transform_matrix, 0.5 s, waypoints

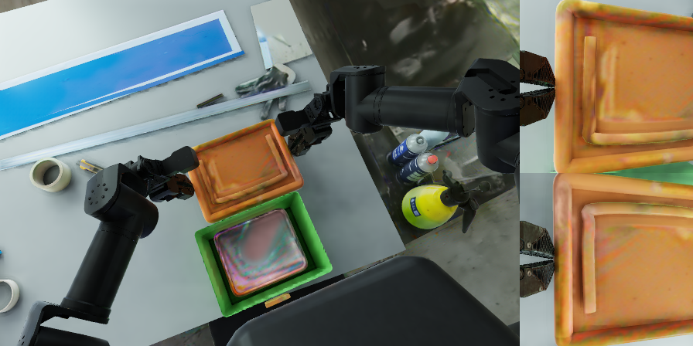R 453 -172 68, -2 32 -95, 100 4 0, 3. L 441 140 72, 2 -33 -94, -100 -5 0, 2. Camera 167 31 986, 26 -9 -96, -33 -94 0
right matrix: -0.039 0.999 -0.016 0.453 0.945 0.042 0.324 -0.172 0.324 -0.002 -0.946 0.068; gripper: 0.003
left matrix: 0.047 -0.999 0.019 0.441 -0.941 -0.051 -0.334 0.140 0.335 -0.002 -0.942 0.072; gripper: 0.002

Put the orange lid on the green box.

right matrix: -0.048 0.999 -0.017 0.457 0.937 0.050 0.345 -0.164 0.346 0.001 -0.938 0.102
left matrix: 0.037 -0.999 0.019 0.443 -0.938 -0.042 -0.345 0.136 0.346 -0.005 -0.938 0.104
